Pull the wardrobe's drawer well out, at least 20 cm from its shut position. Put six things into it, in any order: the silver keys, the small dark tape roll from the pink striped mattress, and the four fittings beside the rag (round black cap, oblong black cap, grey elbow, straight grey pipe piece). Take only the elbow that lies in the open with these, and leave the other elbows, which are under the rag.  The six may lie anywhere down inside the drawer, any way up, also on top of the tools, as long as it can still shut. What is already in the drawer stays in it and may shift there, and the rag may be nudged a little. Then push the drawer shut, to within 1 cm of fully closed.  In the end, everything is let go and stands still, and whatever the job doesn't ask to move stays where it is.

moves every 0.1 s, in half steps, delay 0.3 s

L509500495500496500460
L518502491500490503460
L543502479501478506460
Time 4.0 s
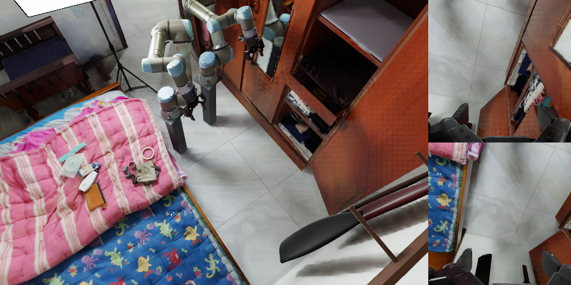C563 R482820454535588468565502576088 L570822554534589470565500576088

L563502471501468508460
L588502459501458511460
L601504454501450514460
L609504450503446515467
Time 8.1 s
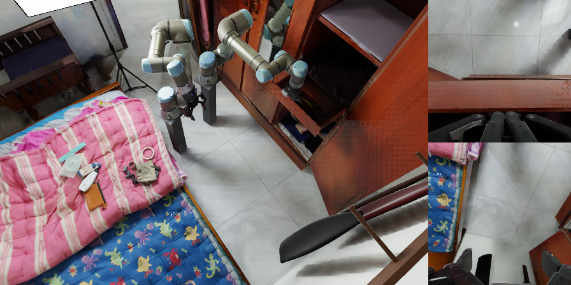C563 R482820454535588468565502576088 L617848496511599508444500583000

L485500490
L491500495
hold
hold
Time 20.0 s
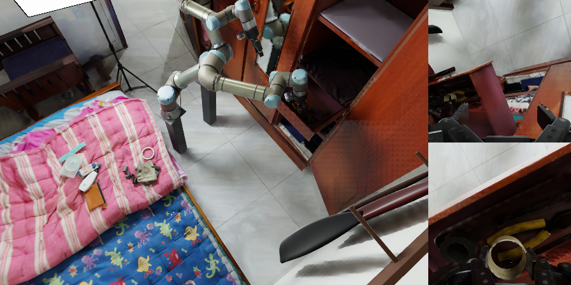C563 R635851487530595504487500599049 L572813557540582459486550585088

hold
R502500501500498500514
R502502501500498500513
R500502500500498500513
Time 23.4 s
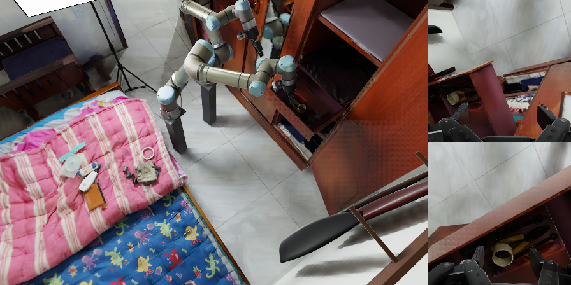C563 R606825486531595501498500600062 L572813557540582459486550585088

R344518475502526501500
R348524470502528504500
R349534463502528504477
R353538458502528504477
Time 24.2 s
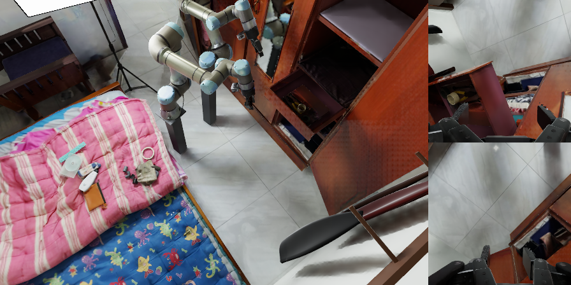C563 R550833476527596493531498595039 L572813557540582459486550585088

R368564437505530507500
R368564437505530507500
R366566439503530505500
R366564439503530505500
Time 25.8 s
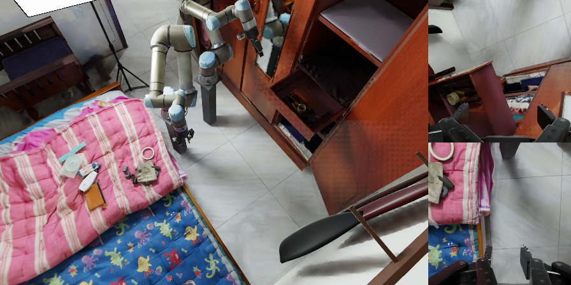C563 R451878437507599491588498547039 L572813557540582459486550585088

R360574488506526502500
R358574489504526501500
R358574496504524501500
R358576499504524501500
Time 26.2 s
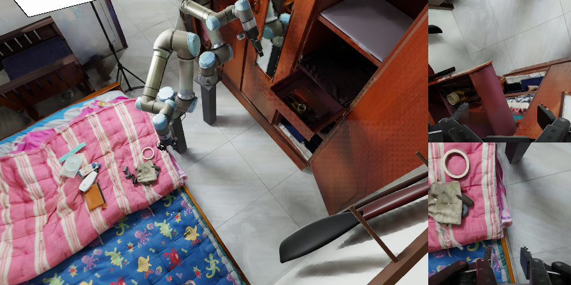C563 R426891434503600493595499531039 L572813557540582459486550585088

R360576506504524501500
R361576507504524501500
R360574512504524501500
R360576512506524499500
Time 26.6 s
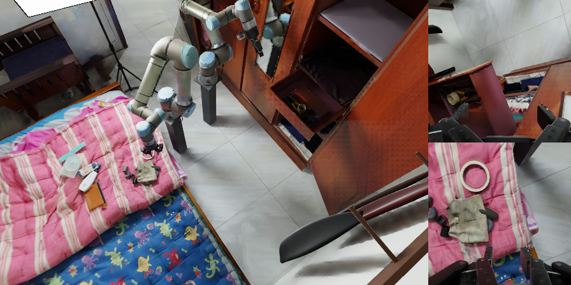C563 R400904433502600495599499516039 L572813557540582459486550585088

R359574510504524501500
R360576509504522501500
R365580510504522501500
R369588511503522500500
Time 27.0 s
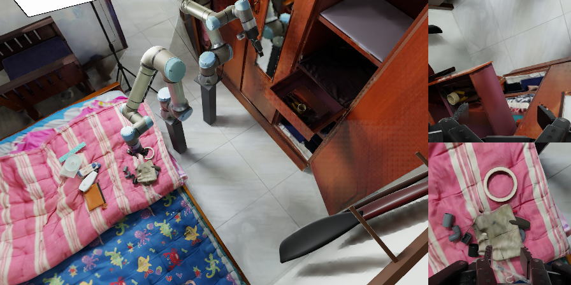C563 R374918434501600497600499500039 L572813557540582459486550585088

R383604510503520500500
R396618507503516500500
R424620504503510500500
R446614502503506500500
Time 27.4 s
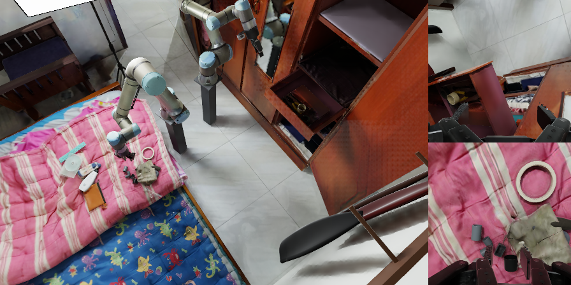C563 R350933436500600499599500486039 L572813557540582459486550585088

R475584502
R487560503
R497526503
R499514502
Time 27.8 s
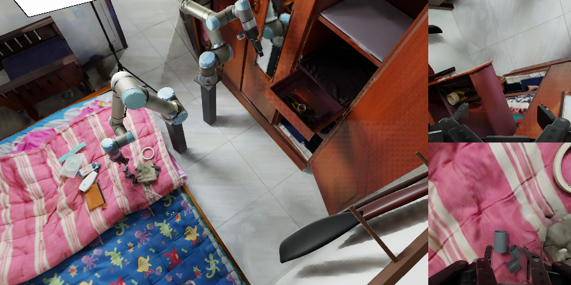C563 R338953436500600500598500482039 L572813557540582459486550585088

hold
hold
hold
hold
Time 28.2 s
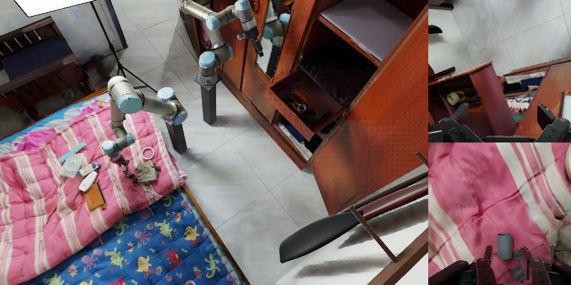C563 R338956436500600500598500482039 L572813557540582459486550585088

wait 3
R500508500
R502516501
R500532503
R500542503500502500500
R500548503
R500546500
R498538499
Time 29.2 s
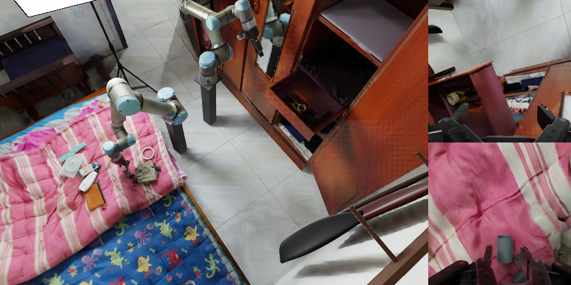C563 R338961437500600500598500482039 L572813557540582459486550585088

R498530499
R500516500500500500461
R500506500500500500461
R500500500500500500462
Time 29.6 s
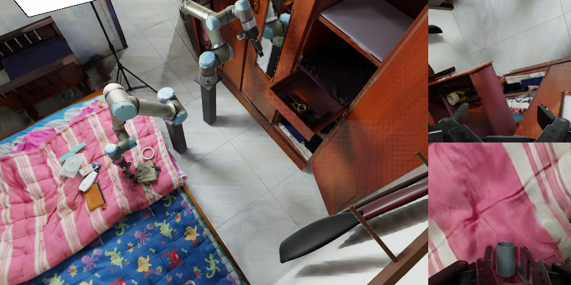C563 R338968437500600500598500481039 L572813557540582459486550585088

R500500500500500500474
R500500500500500500475
R500500500500500500475
R500486500
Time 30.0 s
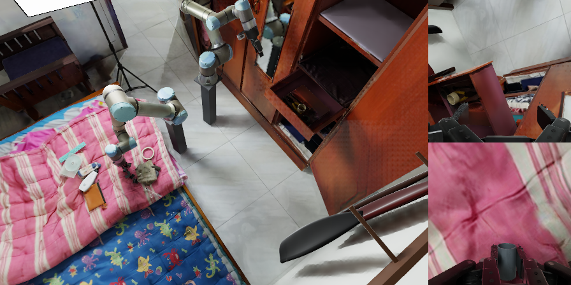C563 R338969437500600500598500481026 L572813557540582459486550585088

R500474500
R500436500
R500410500
R511374499500498500490
R524360499498496499490
R554358495497488500490
R575366494496484499490
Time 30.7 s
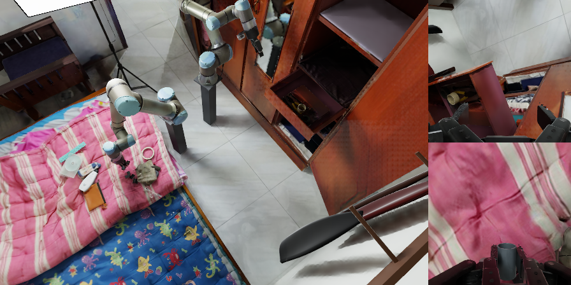C563 R338955437500600501598500481026 L572813557540582459486550585088

R606390491496476499490
R619404492496474499490
R634420489496470499490
R635422490496472499490
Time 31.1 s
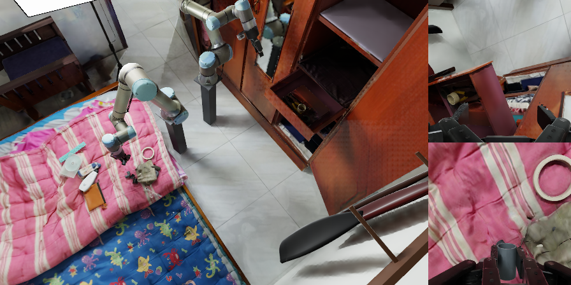C563 R350930436501600499599499490026 L572813557540582459486550585088

R638426490496470499490
R637428491494470501490
R637428491494470501490
R637428491496470499490
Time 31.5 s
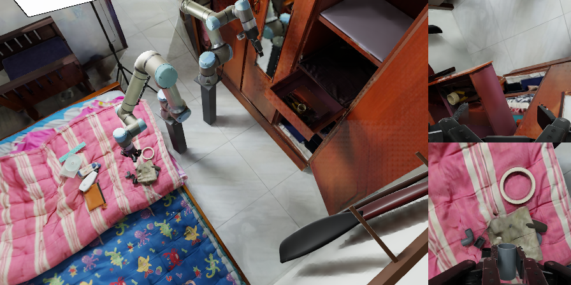C563 R375916434502600497600498508026 L572813557540582459486550585088

R639428495497470497490
R638428497494470498490
R638428503494472498490
R638428503494472498490
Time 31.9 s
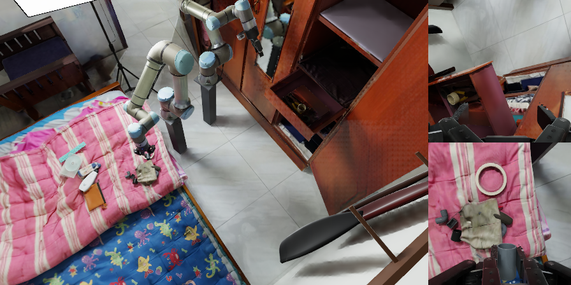C563 R400903433503600495596498528026 L572813557540582459486550585088

R639428508497470497490
R639428511494470498490
R638430518495470496490
R638430521495472496490
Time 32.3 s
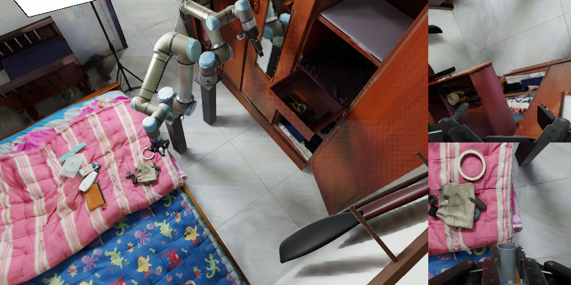C563 R425890434506600492589498545026 L572813557540582459486550585088

R637432525497472497490
R638432528497472497490
R637434535495472496490
R637434538495472496490
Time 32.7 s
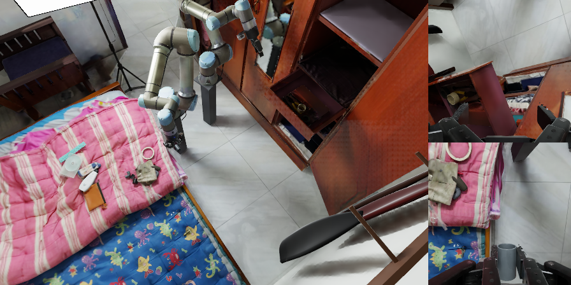C563 R450878437509599491579498561026 L572813557540582459486550585088

R635434544495472496490
R635436547497472495490
R634438551497472495490
R634440554497472495490
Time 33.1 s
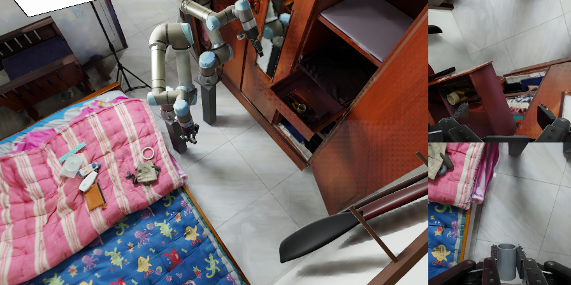C563 R475866444513599490567499574026 L572813557540582459486550585088

R632440557498472496490
R629440560498474496490
R631440562499474494490
R631440562497474495490
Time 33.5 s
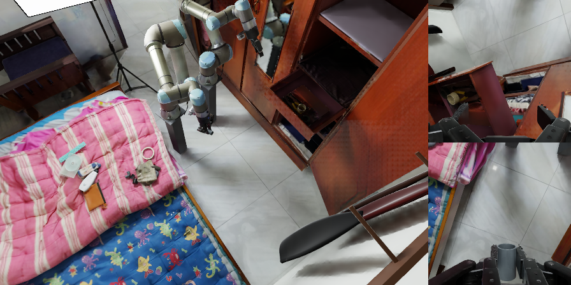C563 R499855453517598491553498585026 L572813557540582459486550585088

R631442562497472495490
R631442562497472495490
R631442562499474494490
R631442562499474494490
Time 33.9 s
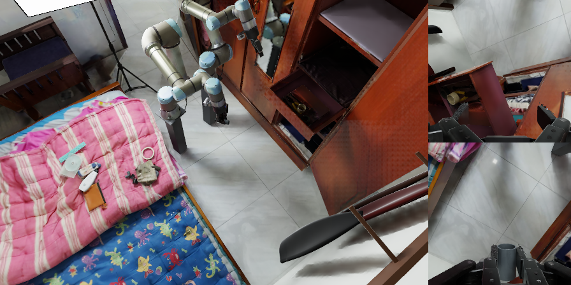C563 R523844464522597493538499593026 L572813557540582459486550585088

R632448563498476496490
R634452561498476496490
R638460559498478496490
R639464558498478496490
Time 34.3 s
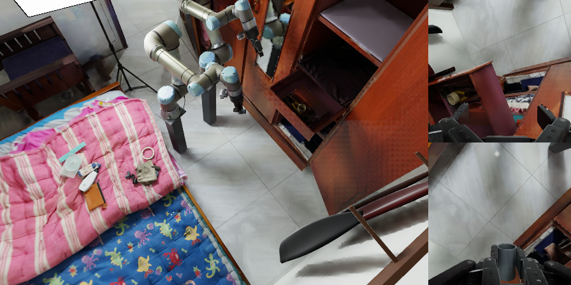C563 R546833475526596496522499598026 L572813557540582459486550585088

R642474558498480496490
R643478556498482496490
R643486553501484496490
R643488553501484496490
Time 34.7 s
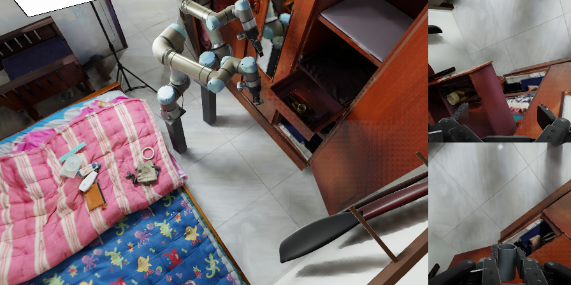C563 R572827485529596498508500600026 L572813557540582459486550585088

R644496552501486496490
R647500551500486497490
R648506550500488497490
R647506549500488497490
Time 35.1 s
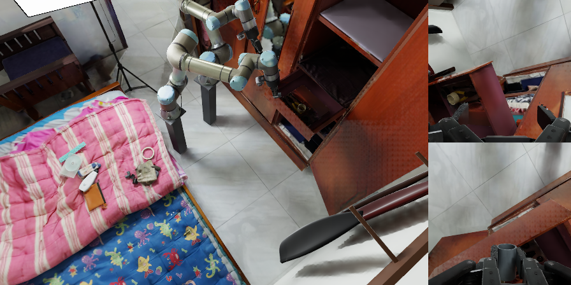C563 R598824494532595501498500600026 L572813557540582459486550585088

R635518544500490497490
R625530541501492498490
R594548531501494498490
R571558525
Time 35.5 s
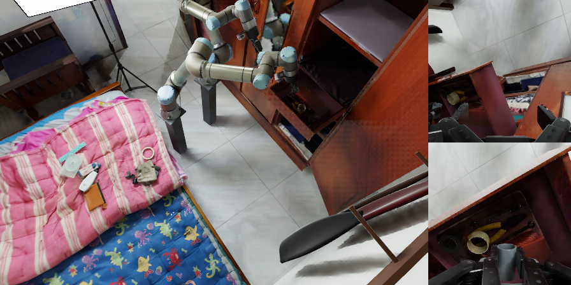C563 R625825503533594503490500600026 L572813557540582459486550585088

R543570514
R534576512500498500490
R522582508
R518584507
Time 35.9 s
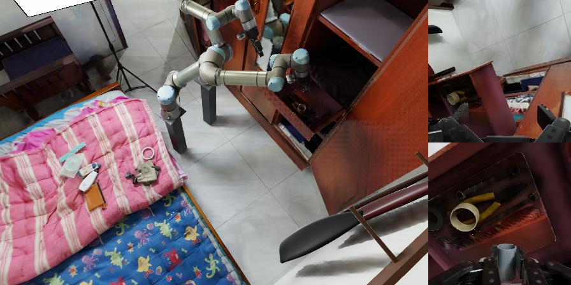C563 R640835507534594504488500599026 L572813557540582459486550585088

R512566505
R507550504
R505524504
R503512503
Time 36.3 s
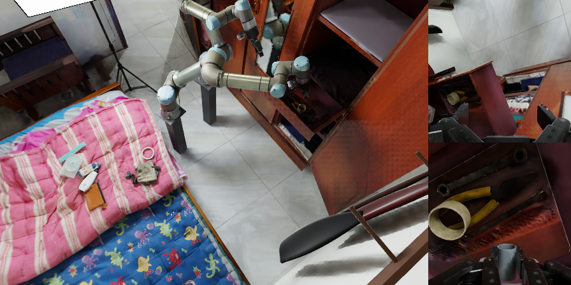C563 R643850508534594504487500599026 L572813557540582459486550585088

hold
hold
R499502502500500500514
R499502502500500500513
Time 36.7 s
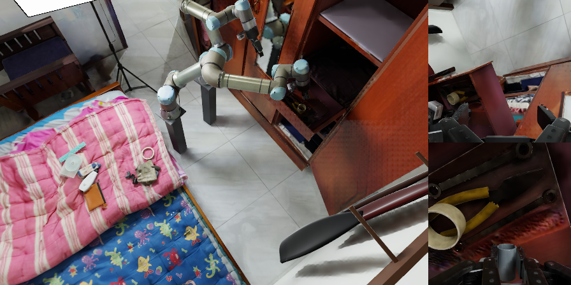C563 R644853508534594504487500599026 L572813557540582459486550585088

R499502502500500500513
R500496503500500500507
R500496503
hold
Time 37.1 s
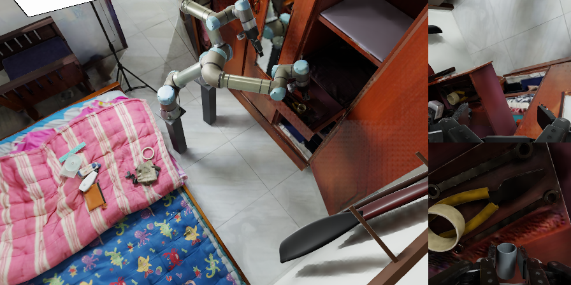C563 R644853508534594504487500599039 L572813557540582459486550585088

hold
hold
R496488499
R493476499
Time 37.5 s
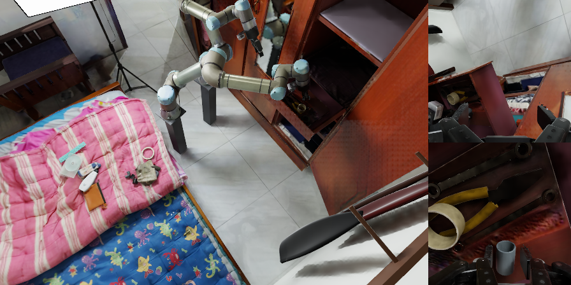C563 R644853508534594504487500599039 L572813557540582459486550585088

R484438497
R478406495
R455382486500502500500
R437382482500504500500
R402404471500510500500
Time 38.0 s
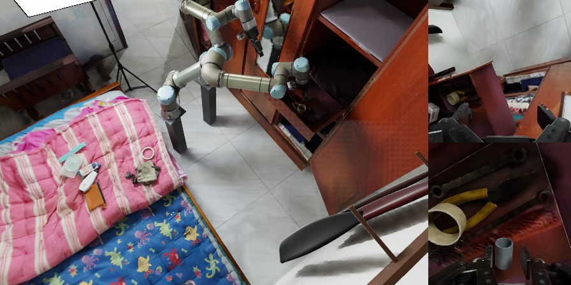C563 R641844508533594505487500599039 L572813557540582459486550585088

R382432464500514500500
R359468454500518500500
R356480451500518500500
R352492450499518502500
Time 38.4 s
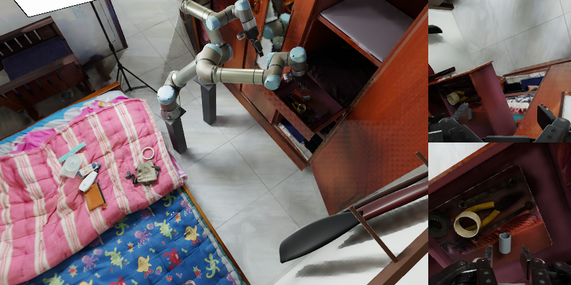C563 R626828504533594503492500600039 L572813557540582459486550585088

R352492450500520503500
R353498449500518503500
R354504447500518503500
R356512445500516503500
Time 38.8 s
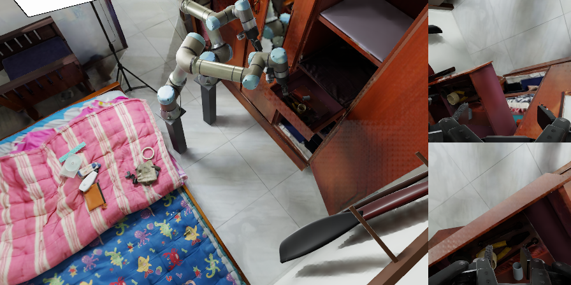C563 R599825496532595499503500600039 L572813557540582459486550585088

R356516445500516503500
R357524444500514503509
R360530446500512503509
R363538443502510504508
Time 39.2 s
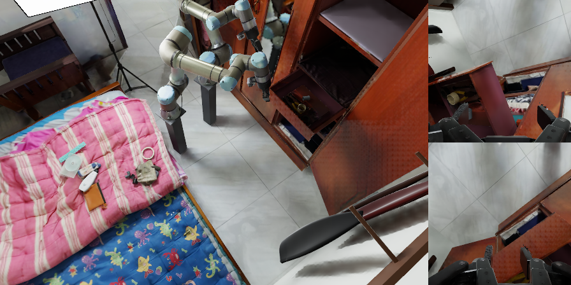C563 R573827486529595496514500599039 L572813557540582459486550585088

R364544442501508506500
R367550442502508507500
R368556443502508507500
R369558441503506505500
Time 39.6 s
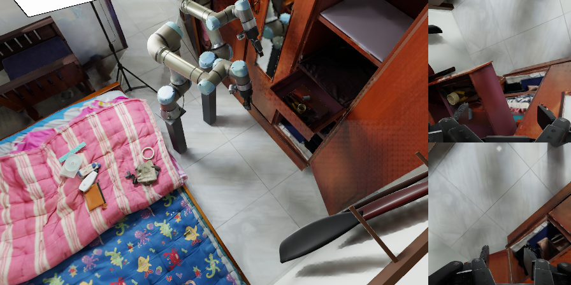C563 R548834476526596495521500598047 L572813557540582459486550585088

R369560441502506507500
R371560440501506506500
R372560441501506506500
R371560440501506506500
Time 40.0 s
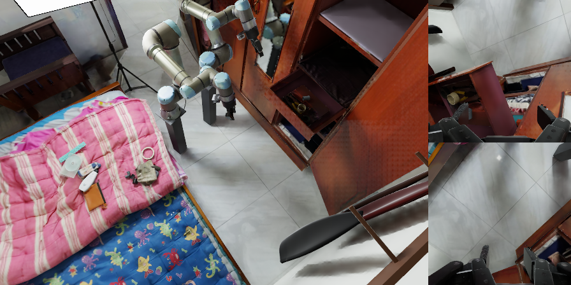C563 R524844465522597495525499597047 L572813557540582459486550585088

R372560441502506507500
R369562441502506507500
R370562444502506507500
R367562447501506506500
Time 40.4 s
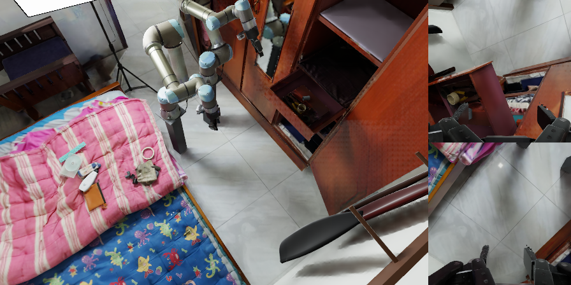C563 R500855454518598495529499596047 L572813557540582459486550585088

R369564448501506506500
R368566453502506504500
R369566454503506505500
R367568457503506505500
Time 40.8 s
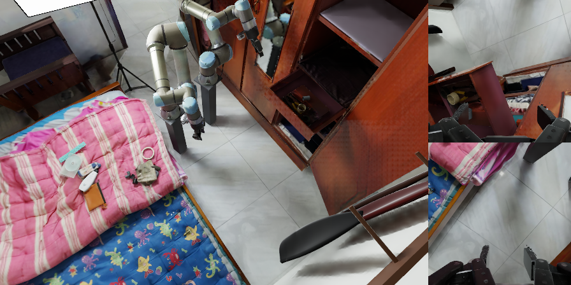C563 R476867444514599496532500595047 L572813557540582459486550585088

R368570458502506507500
R366572464501506506500
R367572466502506504500
R365572469502506504500
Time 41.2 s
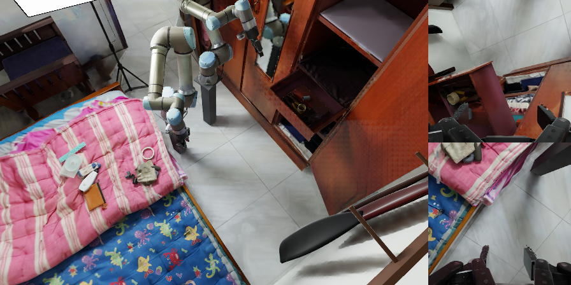C563 R452879436510599497536499593047 L572813557540582459486550585088

R366574470502506504500
R367574476502506504500
R367576476502506504500
R366576480502506504500
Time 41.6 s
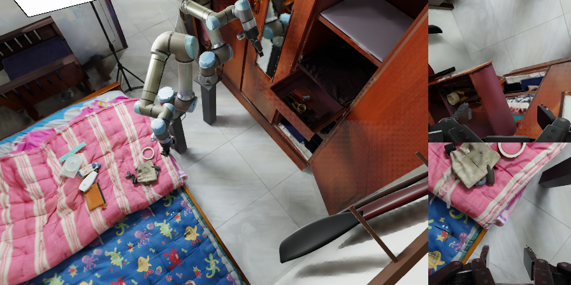C563 R428892430507600497540500592047 L572813557540582459486550585088

R366578483502506504500
R368578487502506504500
R368578487502506504500
R367578486502506504500
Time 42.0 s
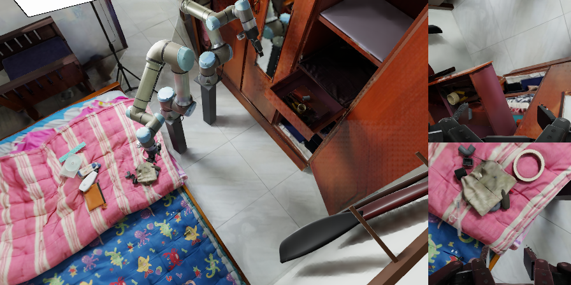C563 R404906426504600498543500590047 L572813557540582459486550585088

R367578486502506501500
R372586488502506501500
R377592489500504503500
R391608490502504504500
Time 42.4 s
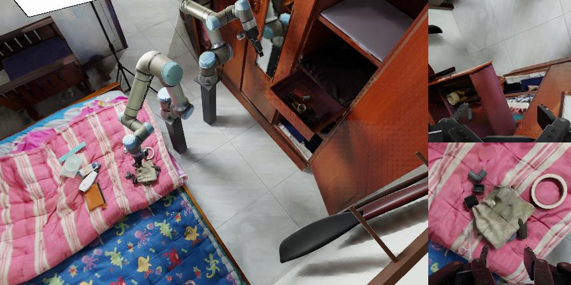C563 R380920423502600499546500589047 L572813557540582459486550585088

R401616491
R430616494
R451608496
R476578498
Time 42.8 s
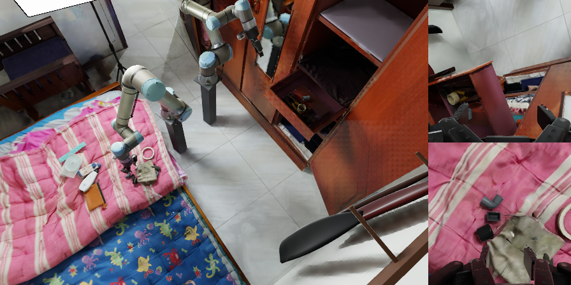C563 R359939421500600500549500587047 L572813557540582459486550585088

R484554500
R494522501
R497510500
hold
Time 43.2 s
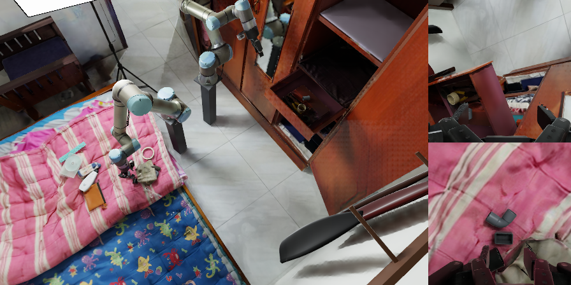C563 R353955420500600500549500587047 L572813557540582459486550585088

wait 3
R499510502500504500500
R500520503
R500538503500506500500
R500550503500506500500
R500556503
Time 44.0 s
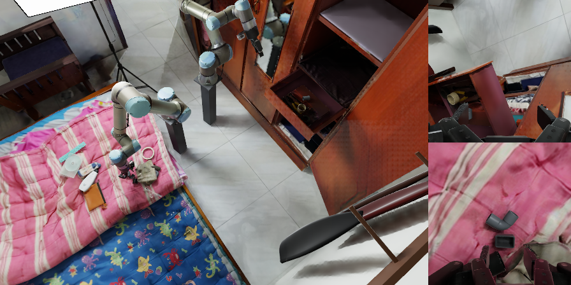C563 R353957420500600500550500586047 L572813557540582459486550585088

R500554500
R500542500
R500534500
R500518500500500500460
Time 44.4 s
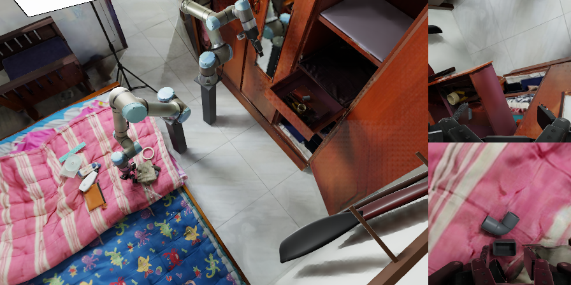C563 R353967421500600500552500585047 L572813557540582459486550585088

R500510500500500500460
R500502500500500500460
R500500500500500500466
R500500500500500500466
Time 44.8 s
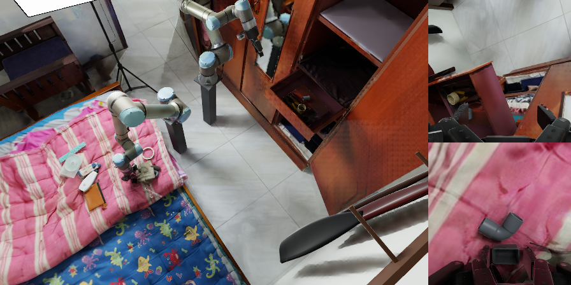C563 R353971421500600500552499585035 L572813557540582459486550585088

R500500500500500500466
hold
R500486500
R500472500
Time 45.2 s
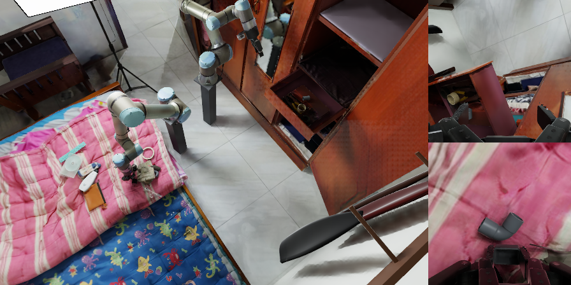C563 R353971421500600500552499585035 L572813557540582459486550585088

R500434500
R500406500
R512370502
R524356502
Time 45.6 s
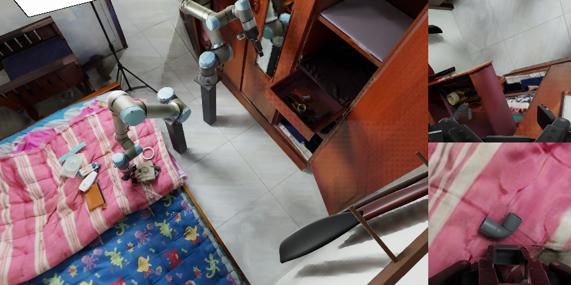C563 R353967421501600501552499585035 L572813557540582459486550585088

R553354505498496499490
R573364506498494499490
R603384510497492497490
R619396510498492496490
